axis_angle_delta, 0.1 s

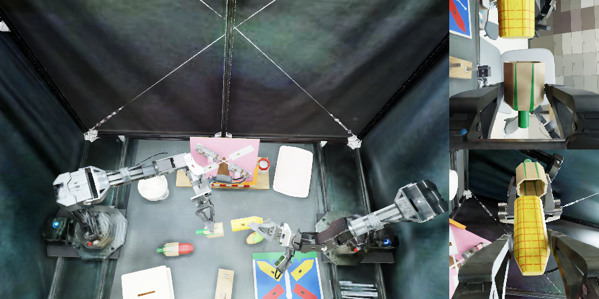R -13 -86 296, 19 98 4, -31 2 95, 38. L -28 33 296, -86 -42 -29, -33 4 94, 46. Camera -217 18 1244, 43 -2 -90, 2 -100 3

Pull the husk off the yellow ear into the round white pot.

right position: 0.0 0.0 0.0; gripper: 0.0
left position: 0.3 0.3 0.1; rotation: -0.54 -0.22 0.81 0.2; gripper: 0.1
